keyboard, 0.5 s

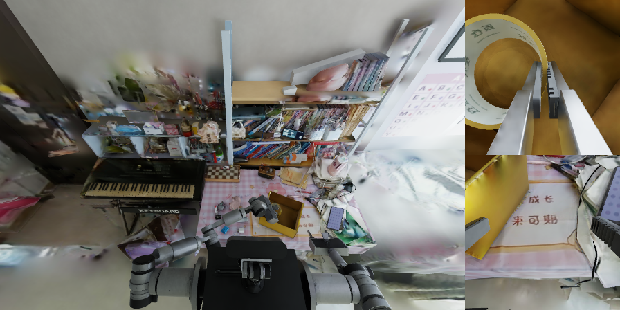R 472 1074 410, 6 62 78, 100 -3 -4, 92. L 272 1133 550, 57 81 14, 25 -1 -97, 5. Camera 1203, -1 72 70, 100 2 0

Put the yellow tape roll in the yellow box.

L> d1 f4 x5
